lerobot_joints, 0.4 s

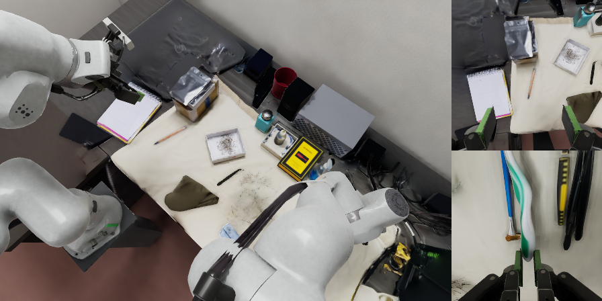R joints 47 34 -48 -126 37 130 -19, 484 -306 31, -21 5 -98, -14 -99 -2, 17. L joints 4 -62 6 -161 2 124 11, 344 353 384, 44 -1 -90, -3 -100 -1, 87. Camera 224 -91 987, 24 22 -94, 67 -74 0
{"right_j1.pos": 47.2, "right_j2.pos": 33.9, "right_j3.pos": -48.1, "right_j4.pos": -126.4, "right_j5.pos": 37.1, "right_j6.pos": 129.9, "right_j7.pos": -18.6, "right_grip.pos": 19, "left_j1.pos": 4.2, "left_j2.pos": -62.1, "left_j3.pos": 6.3, "left_j4.pos": -160.9, "left_j5.pos": 1.8, "left_j6.pos": 124.3, "left_j7.pos": 10.7, "left_grip.pos": 100}

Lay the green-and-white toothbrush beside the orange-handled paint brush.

{"right_j1.pos": 51.9, "right_j2.pos": 29.2, "right_j3.pos": -53.7, "right_j4.pos": -128.4, "right_j5.pos": 31.7, "right_j6.pos": 127.3, "right_j7.pos": -15.3, "right_grip.pos": 0, "left_j1.pos": 4.2, "left_j2.pos": -62.1, "left_j3.pos": 6.3, "left_j4.pos": -160.9, "left_j5.pos": 1.8, "left_j6.pos": 124.3, "left_j7.pos": 10.7, "left_grip.pos": 100}
